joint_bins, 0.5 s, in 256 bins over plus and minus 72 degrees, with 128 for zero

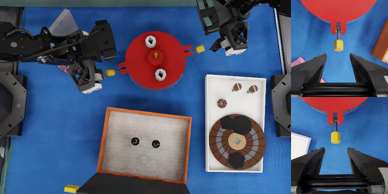R joints -39 -4 36 23 47 -71, 169 -173 119, -9 35 -93, 96 27 1, 39. L joints 14 -11 40 1 31 -2, 85 126 125, 11 -38 -92, -96 -27 0, 40. Camera -141 -7 792, 21 2 -98, 1 -100 -2

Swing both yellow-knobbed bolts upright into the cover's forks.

128 128 128 128 128 128 150 128 128 128 128 128 128 148
